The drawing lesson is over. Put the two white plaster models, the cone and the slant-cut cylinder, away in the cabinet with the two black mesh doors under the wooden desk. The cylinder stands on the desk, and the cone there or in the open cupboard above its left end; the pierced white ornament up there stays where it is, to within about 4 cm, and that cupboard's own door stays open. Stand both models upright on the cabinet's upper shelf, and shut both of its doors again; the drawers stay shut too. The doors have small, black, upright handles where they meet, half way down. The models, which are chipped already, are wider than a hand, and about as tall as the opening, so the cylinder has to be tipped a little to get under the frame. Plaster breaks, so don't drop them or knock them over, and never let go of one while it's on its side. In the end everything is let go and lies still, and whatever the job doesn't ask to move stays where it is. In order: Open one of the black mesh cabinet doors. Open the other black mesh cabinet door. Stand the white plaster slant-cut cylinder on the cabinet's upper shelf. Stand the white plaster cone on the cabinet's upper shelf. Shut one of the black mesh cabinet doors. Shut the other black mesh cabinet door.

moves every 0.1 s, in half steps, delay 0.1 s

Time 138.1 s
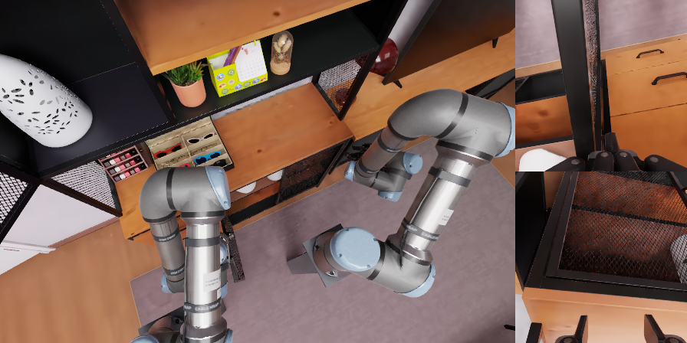C568 R610767384457572554421500439052 L459796289491594534403500476000

L549498515506500501500
L543498512
L541498516506500501500
L540498518506500501500
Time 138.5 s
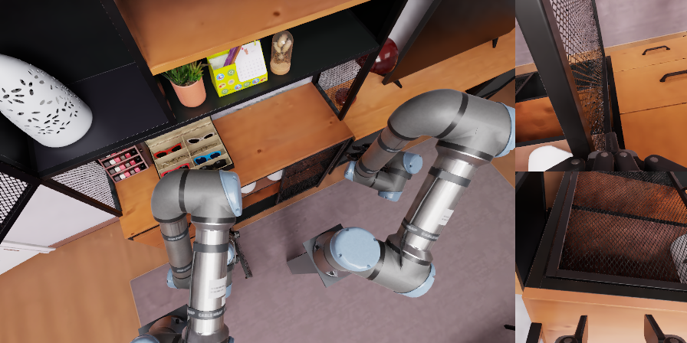C568 R610767384457572554421500439052 L465796291491593536403500476000

L541498520508500502500
L544498524508500502500
L543500526508500502500
L545500527508500502500
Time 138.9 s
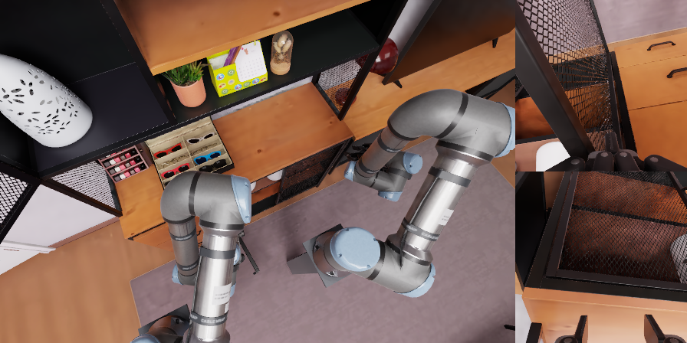C568 R610767384457572554421500439052 L470796293490592539403500475000

L545498527508500502500
L538498523506502501500
L537498525506502501500
L536498526506500501500
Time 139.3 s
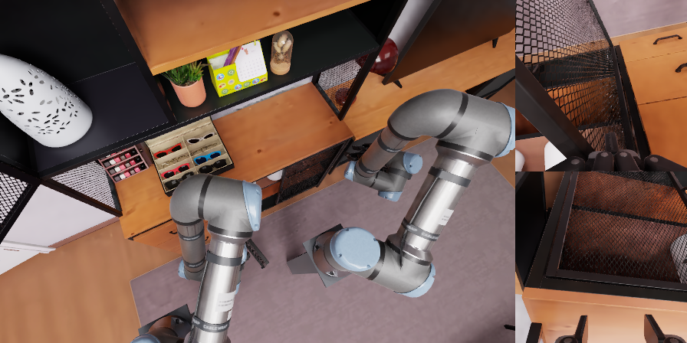C568 R610767384457572554421500439052 L475796296490590542403500476000

L535498531506500501500
L536498534506500501500
L538498535508500502500
L538498535508500502500
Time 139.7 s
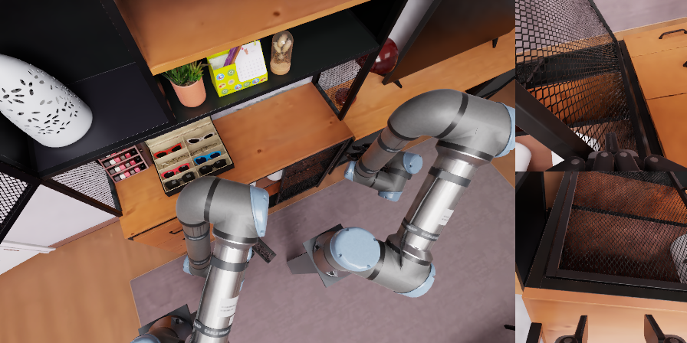C568 R610767384457572554421500439052 L479796299489589544403500476000

L540498536508500502500
L534498530506500501500
L532498533506500501500
L529498534506500501500
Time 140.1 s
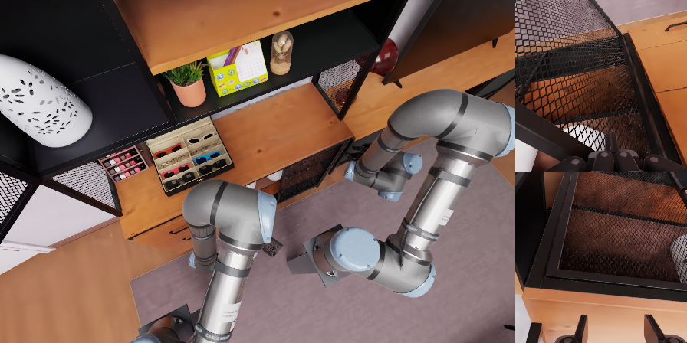C568 R610767384457572554421500439052 L483796303488588546403500476000

L529498539506500501500
L530498541508500502500
L530498541508500502500
L530498541508500502500
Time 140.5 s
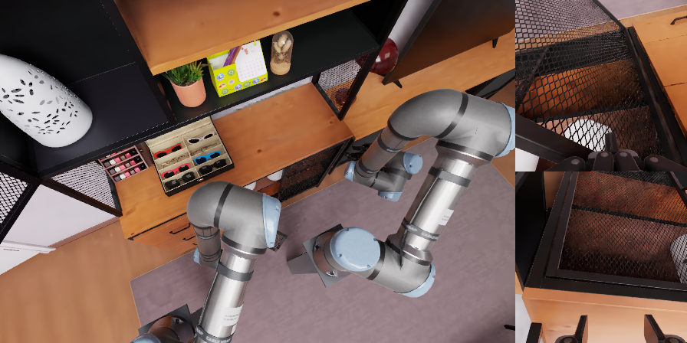C568 R610767384457572554421500439052 L486796307488587548403500476000

L530498541508500502500
L525498537506500501500
L523498538506500501500
L519498540506500501500
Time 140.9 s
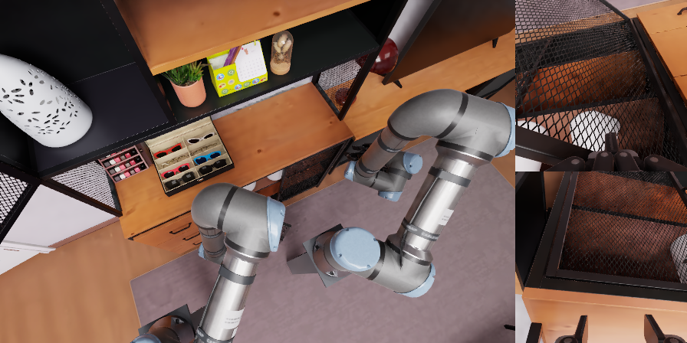C568 R610767384457572554421500439052 L490796312487585551403500476000

L520498543506500501500
L518500546506500501500
L518500546506500501500
L518500546506500501500
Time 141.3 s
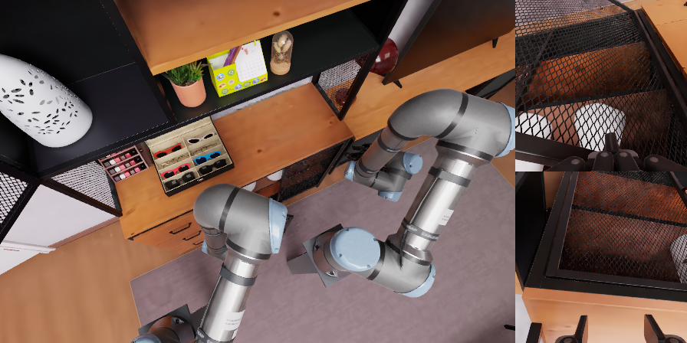C568 R610767384457572554421500439052 L492796317487583553403500475000

L516500545508500502500
L515500540506500501500
L512502541506502501500
L511502542507502504500
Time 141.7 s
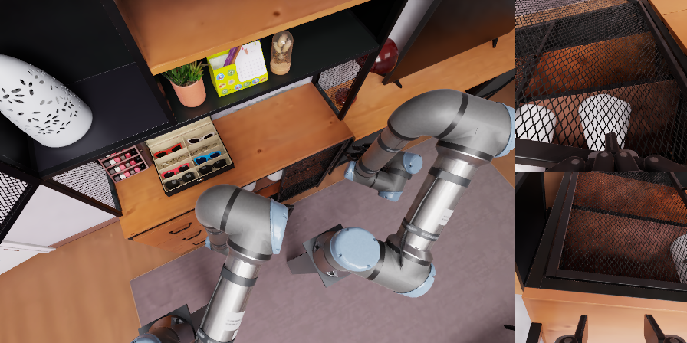C568 R610767384457572554421500439052 L494796323486582556403500475000

L510502544507502504500
L511500547508500502500
L511500547508500502500
L511500547508500502500
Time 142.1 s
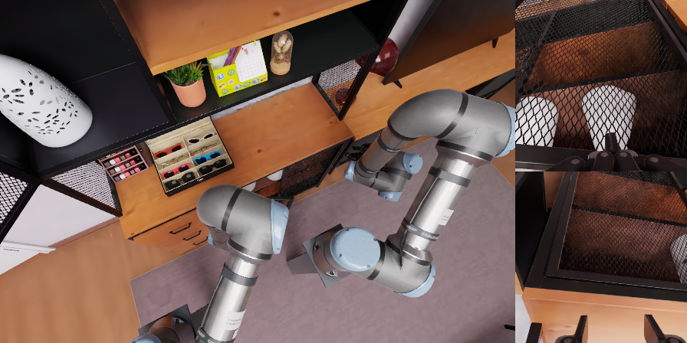C568 R610767384457572554421500439052 L495796328485580558403500476000

L510500549510500503500
L509500542508500502500
L507500541508500502500
L505500537508500502500
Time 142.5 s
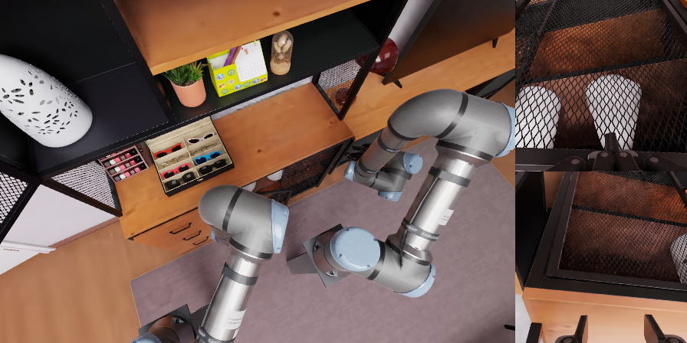C568 R610767384457572554421500439052 L496795334485577561403500476000

L503500536508500502500
L503500536508500502500
L502500533508500502500
L501500530505500503500
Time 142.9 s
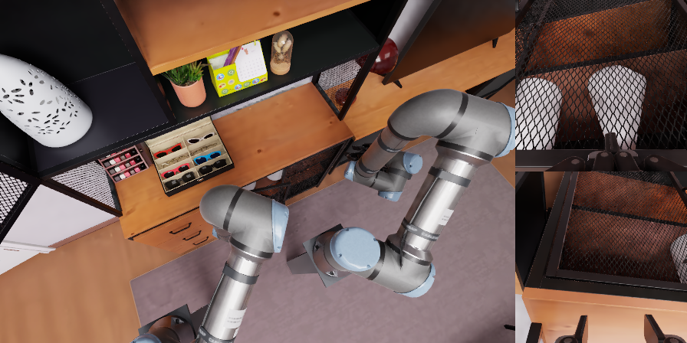C568 R610767384457572554421500439052 L497795338484575564403500476000

L501500528505500503500
L500500525
L501500523504500502500
L500500521
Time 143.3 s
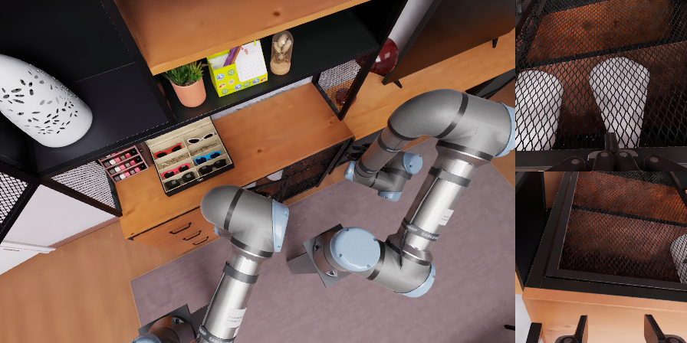C568 R610767384457572554421500439052 L497795341483574566403500476000

L499500518504500500500
L499500513
L498500512
L496500511
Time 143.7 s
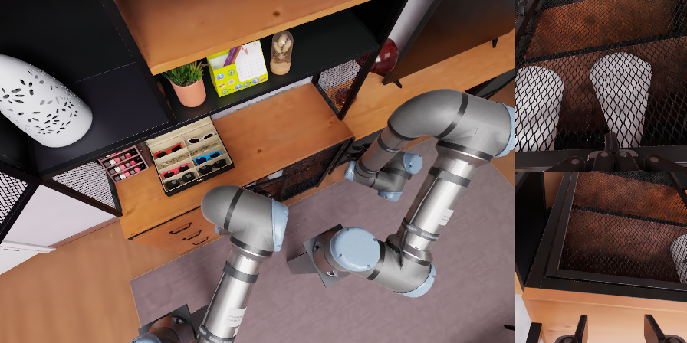C568 R610767384457572554421500439052 L497795343483573567403500476000

L496500511
L496502511
L497502510
L495502509
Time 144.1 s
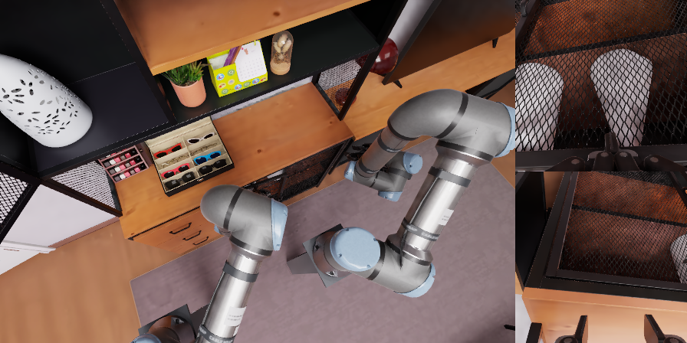C568 R610767384457572554421500439052 L497795345483572567403500475000

L496502507
L496502507
L496502507
L495502509
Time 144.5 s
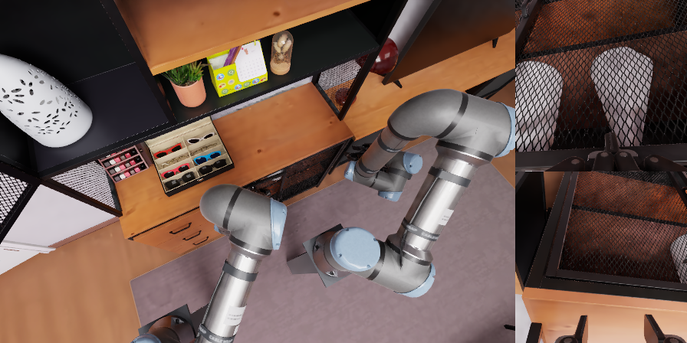C568 R610767384457572554421500439052 L497795346483572567403500475000

L495502509
L495502509
L496502507
L496502507
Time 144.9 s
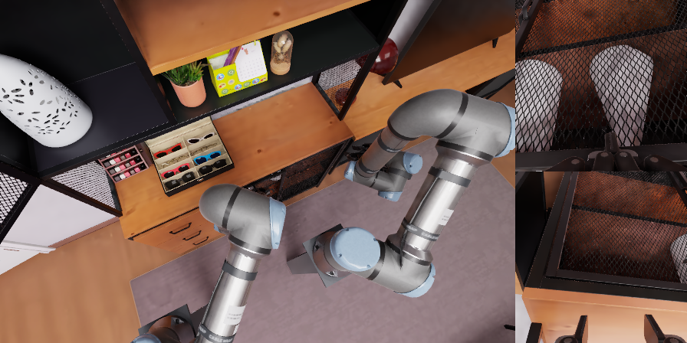C568 R610767384457572554421500439052 L496795347483572567403500475000

L497502505
L497502505
L498502504
hold
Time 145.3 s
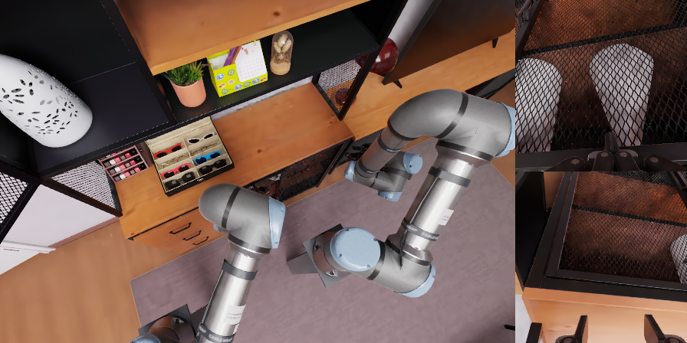C568 R610767384457572554421500439052 L496795348483572567403500475000

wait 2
L499502502
L498502504
L497500505
L497500505
L496500507
L496500507
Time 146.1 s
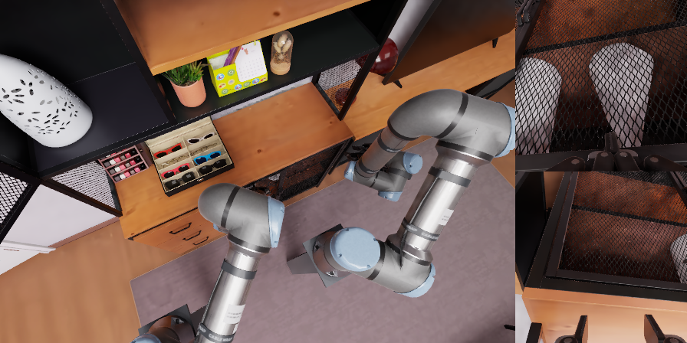C568 R610767384457572554421500439052 L496795348483572567403500476000

L497500505
L497500505
L500500500
hold
L501498498
L502498496
L503498495
L503498495
L513470473
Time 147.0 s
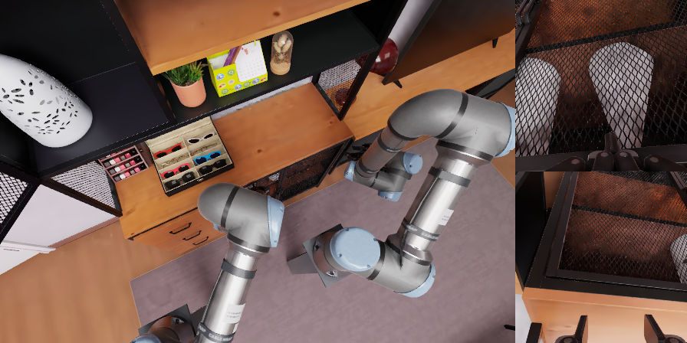C568 R610767384457572554421500439052 L495795349483572567403500476000

L522440453
L523408437500500500524
L520384431500500500524
L513372427500500500540
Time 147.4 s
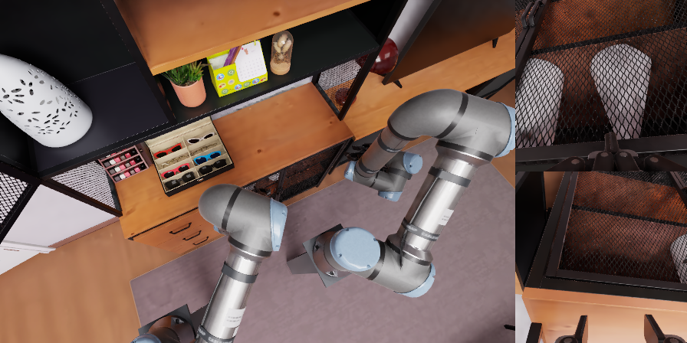C568 R610767384457572554421500439052 L497790344483572567403500476000

L506364428500500500540
L503394445500500500540
L502426462500500500529
L501456478500500500520
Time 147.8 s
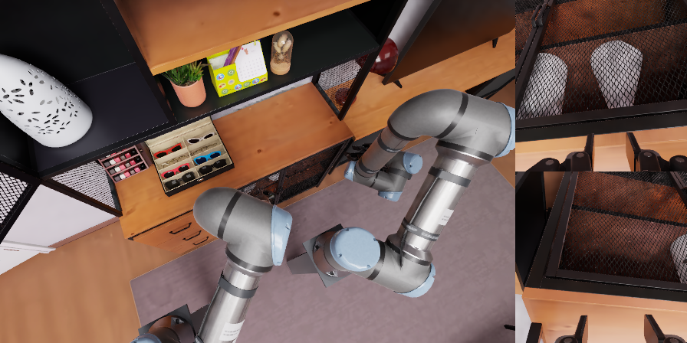C568 R610767384457572554421500439052 L498776336483573567403500476036

L501476489501500498512
L501486494501500498507
L502492496
L501494498
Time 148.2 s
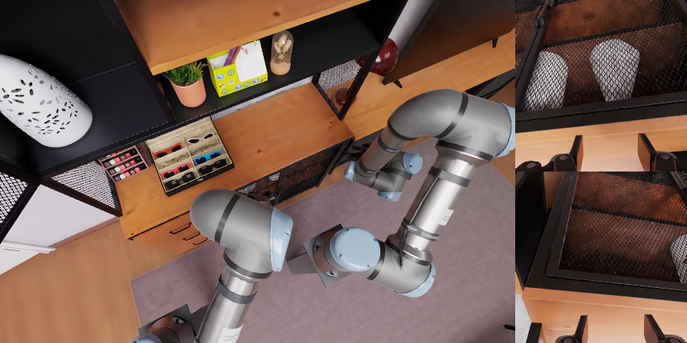C568 R610767384457572554421500439052 L498772334483573567403500476053

hold
hold
hold
hold
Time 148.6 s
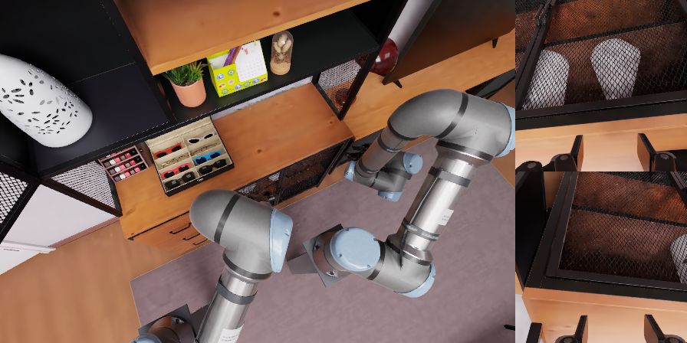C568 R610767384457572554421500439052 L498771334484572567403501476052

hold
hold
hold
hold
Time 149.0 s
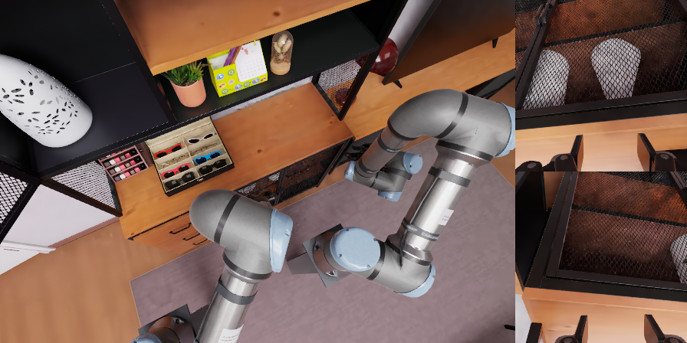C568 R610767384457572554421500439052 L498771334484572567403501476052

hold
hold
hold
hold
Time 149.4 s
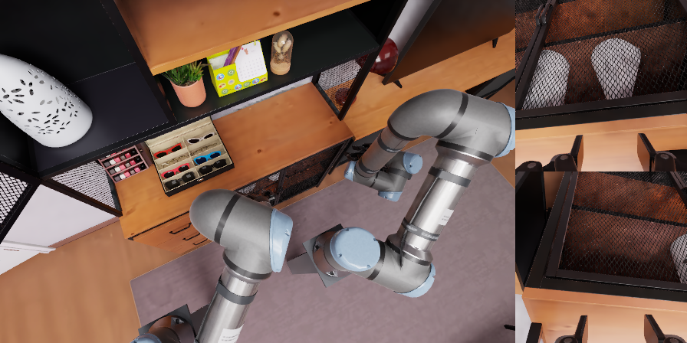C568 R610767384457572554421500439052 L498771334484572567403501476052

hold
hold
hold
hold
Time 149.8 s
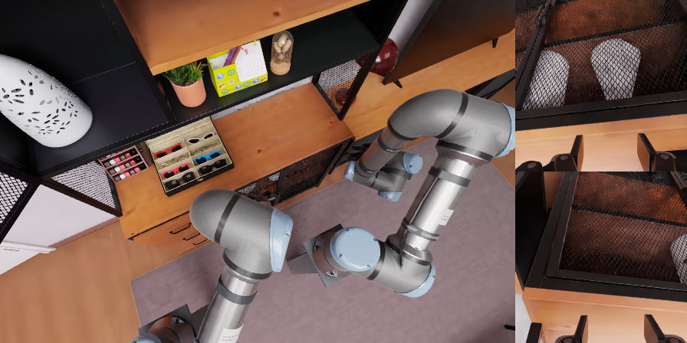C568 R610767384457572554421500439052 L498771334484572567403501476052

done
